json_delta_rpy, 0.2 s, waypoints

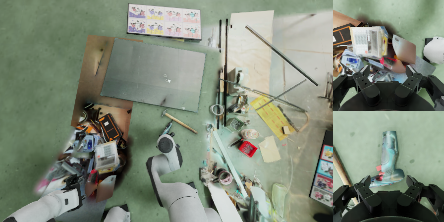R 408 -234 92, 1 0 -100, -42 91 0, 85. L 327 236 311, -2 0 -100, -100 4 2, 85. Camera 468 -257 1044, 14 -4 -99, -30 -95 0

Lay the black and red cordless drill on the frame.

{"right": {"position": {"x": -15.9, "y": -5.7, "z": -21.1}, "rotation": {"roll": -0.3, "pitch": 0.5, "yaw": -0.5}, "grip": 0.93}}
